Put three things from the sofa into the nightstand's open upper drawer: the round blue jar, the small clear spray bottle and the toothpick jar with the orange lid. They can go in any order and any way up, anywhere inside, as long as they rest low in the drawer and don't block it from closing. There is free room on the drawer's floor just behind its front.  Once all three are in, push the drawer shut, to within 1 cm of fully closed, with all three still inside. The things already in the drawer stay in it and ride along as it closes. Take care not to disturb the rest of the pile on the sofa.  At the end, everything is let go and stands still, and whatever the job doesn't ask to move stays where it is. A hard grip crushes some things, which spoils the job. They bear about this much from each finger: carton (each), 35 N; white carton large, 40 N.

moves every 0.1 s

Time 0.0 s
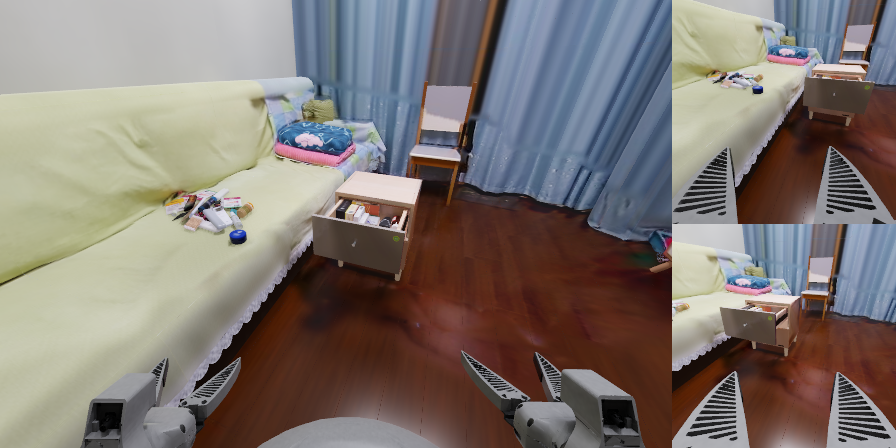C531 R576618326501538593600498500119e554566166 L440620323496540592600503503119e443562162 E500530

B505500501 E498501
B510500500
B515500499
B518500499
B520500499
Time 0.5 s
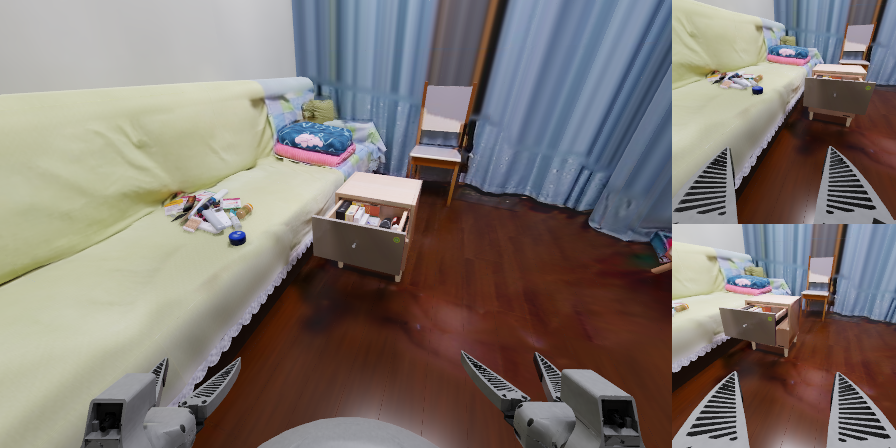C530 R574618325501538593600498500119e552566165 L438620322496540592600503503119e441562161 E500530

B521501499
B521501499
B521501499
B521501499
B521501499
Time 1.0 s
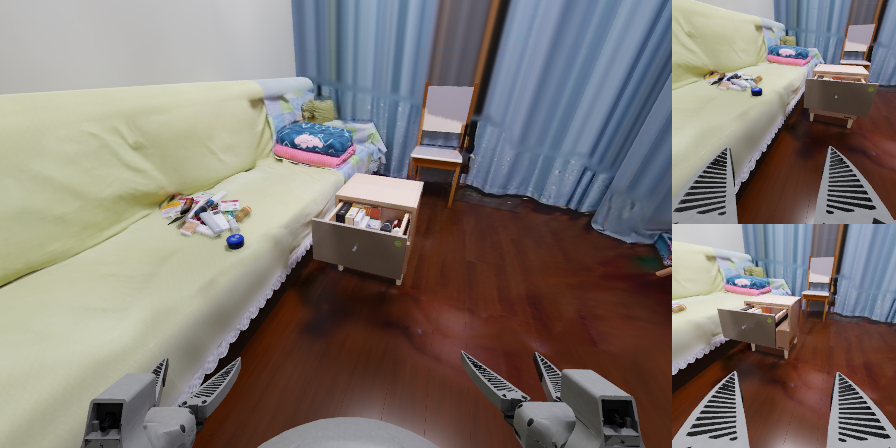C530 R575614328501538593600498500119e554562169 L440616325496540592600503503119e443558164 E500530

B522501499
B522501498
B522501498
B522501498
B521501498
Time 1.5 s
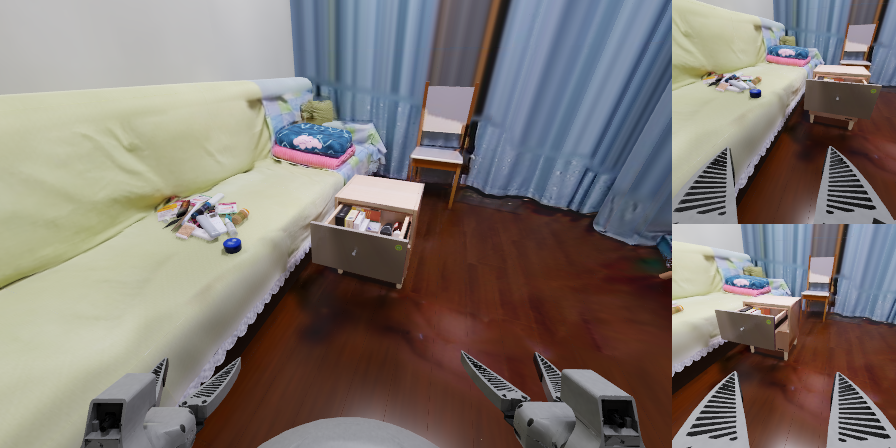C531 R574610325502538593600498499119e551558166 L438612324497540592600503502119e439554163 E500530

B521501498
B521501498
B521501499
B521502499
B521502498
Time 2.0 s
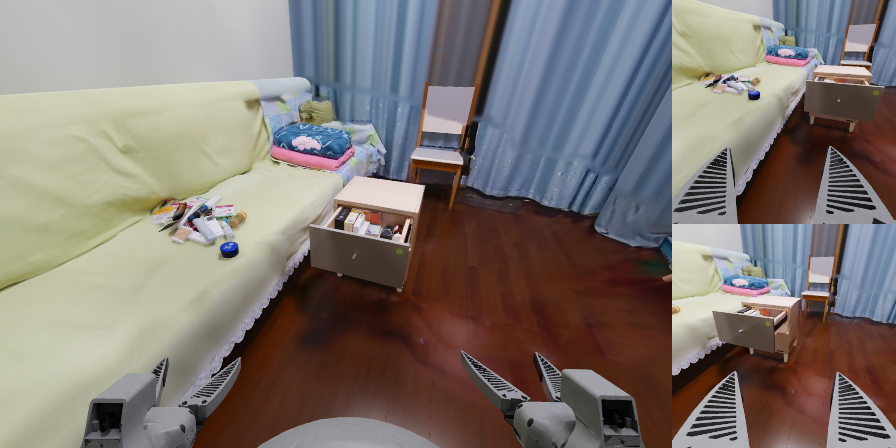C530 R576616328502538593600498498119e552565169 L441618327497540592600503501119e441560167 E500530

B521502498
B522502498
B522502498
B522502498
B521502498
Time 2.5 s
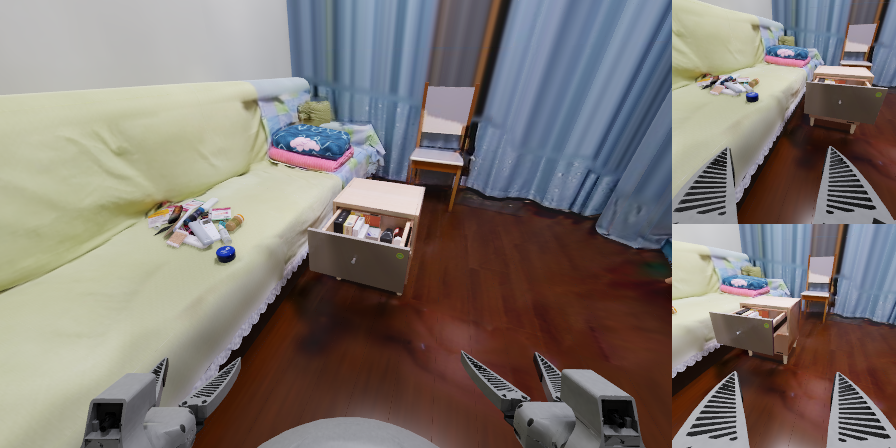C531 R571615324502538593600498499119e547563165 L435617323497540592600503502119e436559162 E500530

B521502498
B521502498
B521502499
B521502498
B521502498
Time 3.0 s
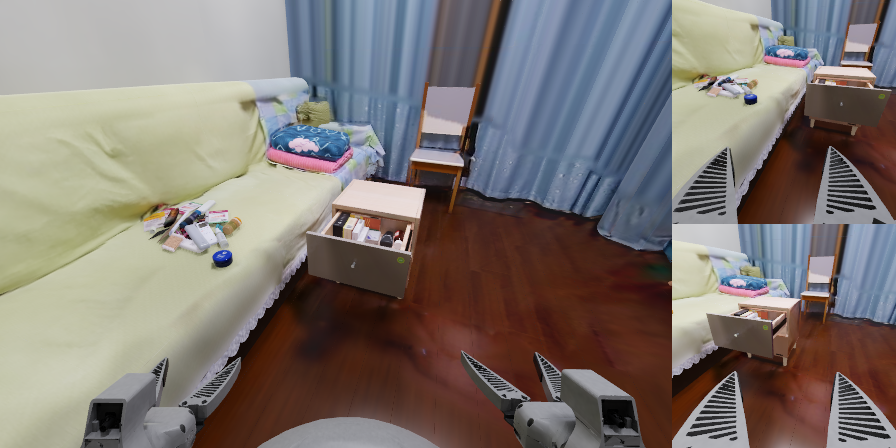C530 R576616329502538593600498499119e552564170 L440618328497540592600503502119e441560167 E500530

B521502498
B521502498
B522502498
B522502499
B522502499
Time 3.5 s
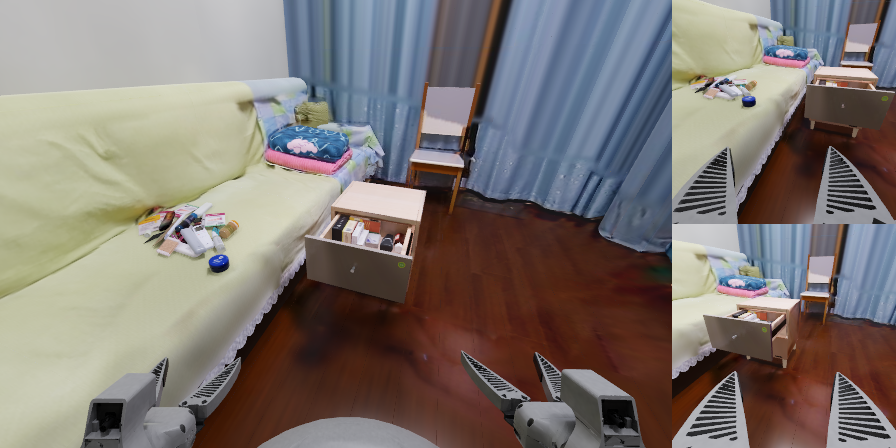C530 R576614325503538593600498497119e551562166 L440616325498540592600503500119e439558164 E500530

B522502498
B521502498
B521502498
B521502498
B521502498
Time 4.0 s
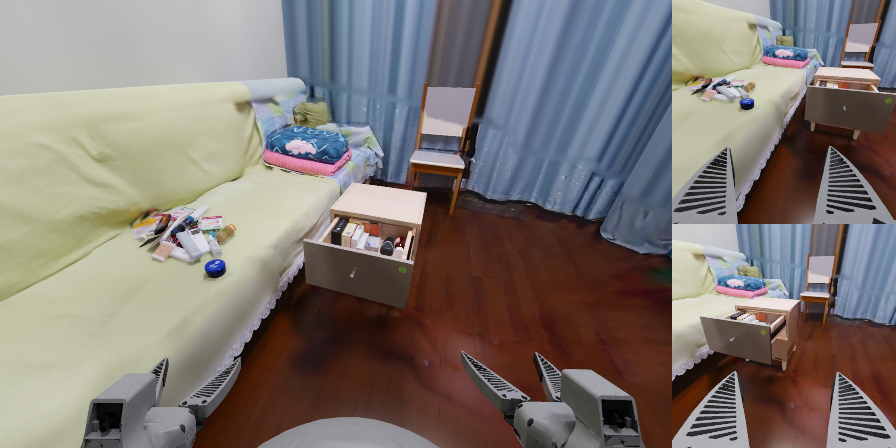C530 R570610326502538593600498498119e545559167 L434613325498540592600503501119e434555165 E500530

B521502498
B521502498
B521502498
B521502498
B521502499
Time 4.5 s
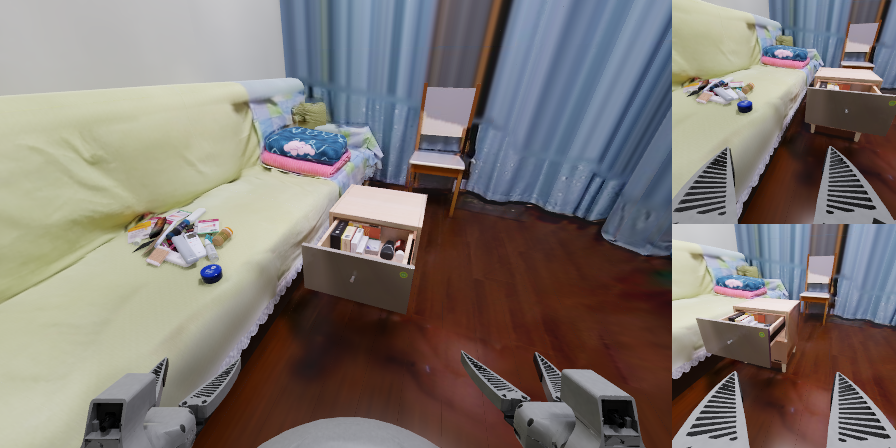C530 R574615325503538593600498498119e549564166 L438618325498540592600503501119e437560164 E500530

B522502499
B522502498
B522502498
B521502498
B521502498
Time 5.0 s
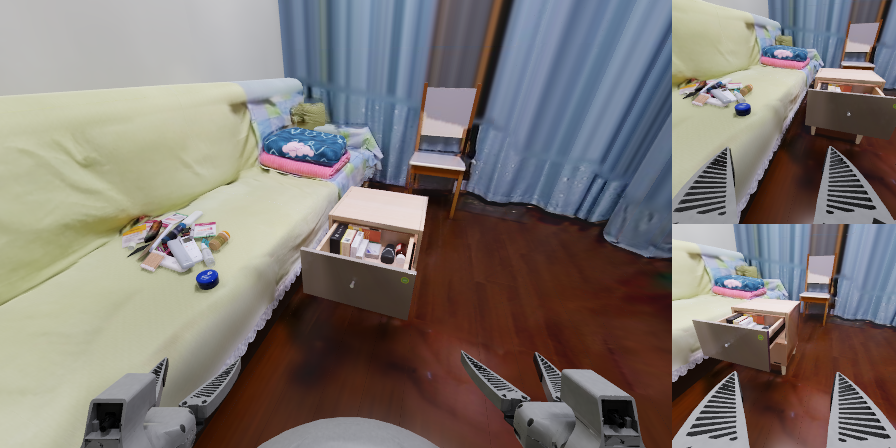C530 R574614328502538593600498499119e551563168 L439617326497540592600503501119e439559166 E500530

B521502498
B521502498
B521502498
B521502498
B521502499
